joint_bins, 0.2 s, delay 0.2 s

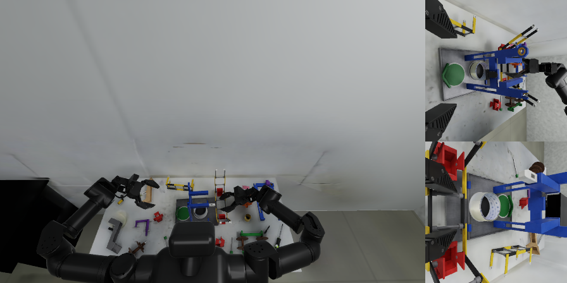R joints -48 -74 69 -108 -41 5 53, 391 -150 83, -2 77 -64, 100 3 0, 65. L joints 102 96 97 -105 53 4 -70, 383 224 216, -3 -82 -57, -100 4 0, 107. Camera -91 -56 1232, 67 -3 -74, -2 -100 2

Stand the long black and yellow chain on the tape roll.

126 139 129 119 128 144 117 59 128 128 128 128 128 128 128 251
